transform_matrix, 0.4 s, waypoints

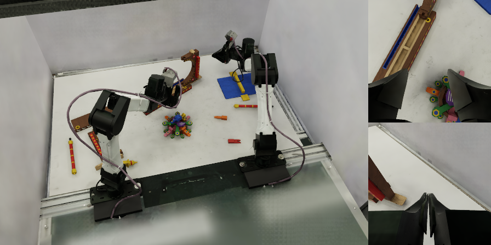R 605 -271 122, 66 75 -7, 75 -66 0, 0. L 371 12 111, 68 -54 -50, -62 -78 0, 73. Camera -595 162 1148, 61 -14 -78, -22 -98 0
right matrix: 0.044 0.748 0.662 0.605 0.049 -0.663 0.747 -0.271 0.998 0.000 -0.065 0.122; gripper: 0.000
left matrix: 0.388 -0.623 0.679 0.371 -0.312 -0.782 -0.539 0.012 0.867 -0.003 -0.498 0.111; gripper: 0.073

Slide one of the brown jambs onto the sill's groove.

right matrix: 0.028 0.827 0.561 0.579 0.034 -0.562 0.826 -0.214 0.999 -0.004 -0.044 0.052
left matrix: 0.388 -0.623 0.679 0.371 -0.311 -0.782 -0.540 0.011 0.867 -0.001 -0.498 0.111
